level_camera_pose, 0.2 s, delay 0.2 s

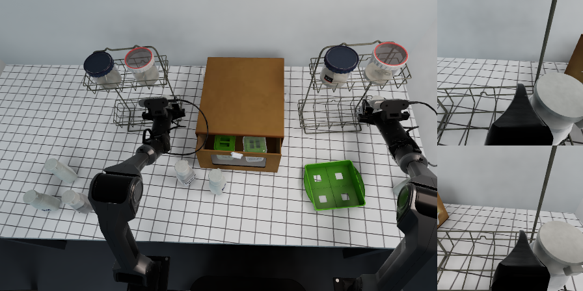R 441 772 526, -1 30 95, 100 0 1, 53. L -254 772 577, -3 29 96, 100 0 3, 53. Camera 915, -8 89 45, 100 9 0
R610693382499530595600500501053 L436693394497529596600500503053

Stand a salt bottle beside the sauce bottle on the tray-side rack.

R608686368499529596600500501054 L433686380493531595600500507054
